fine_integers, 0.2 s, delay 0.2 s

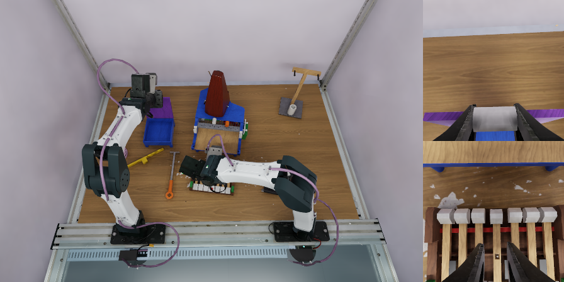R 231 21 84, 52 -7 -85, -14 -99 -1, 19. L 513 261 196, 75 -3 -66, -4 -100 0, 30. Camera -146 26 968, 50 0 -87, -1 -100 -1
23073,2101,8428,29839,-2140,8487,1850,51325,26063,19567,28509,-512,12792,2993

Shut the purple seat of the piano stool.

23064,2106,8425,29844,-2138,8479,1754,44915,26037,14982,28677,-425,12515,2560
